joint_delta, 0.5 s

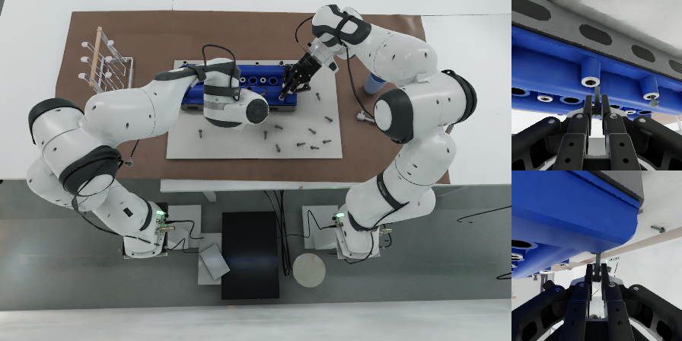R joints 0 13 12 -116 44 101 47, 433 -124 124, -47 63 -61, -80 -59 1, 12. L joints -45 -2 -13 -132 53 126 65, 419 75 132, 59 30 -75, -44 90 1, 12. Camera -181 -22 1149, 29 0 -96, 0 -100 0

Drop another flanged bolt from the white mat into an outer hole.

R503502500492497522489488 L501524501511508506487488
